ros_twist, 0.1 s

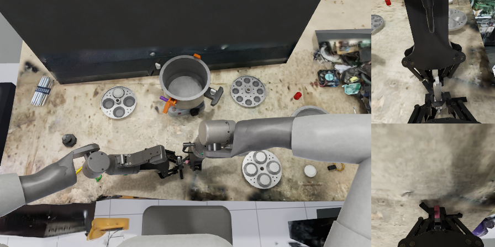R 320 -13 21, -6 24 -97, -99 -14 2, 9. L 315 22 25, 12 -86 -50, -99 -15 0, 24. Camera 146 0 849, 34 0 -94, 0 -100 0

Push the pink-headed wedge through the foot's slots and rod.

right_twist: {linear: {x: -0.001, y: 0.008, z: -0.001}, angular: {x: 0.00, y: 0.00, z: 0.00}}
right_gripper: {position: 0.000}
left_twist: {linear: {x: 0.000, y: 0.000, z: 0.000}, angular: {x: 0.00, y: 0.00, z: 0.00}}
left_gripper: {position: 0.000}
